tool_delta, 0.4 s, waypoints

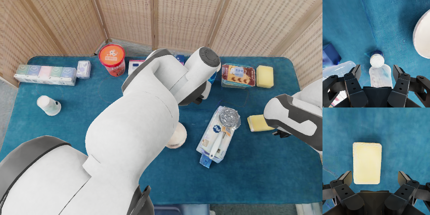R 464 759 227, 1 100 0, 13 0 -99, 84. L 55 755 336, -25 97 5, -36 -5 -93, 60. Camera 854, 1 93 36, 100 -1 0

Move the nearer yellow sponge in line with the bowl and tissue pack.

R505478505500499505501 L500500500500500500500
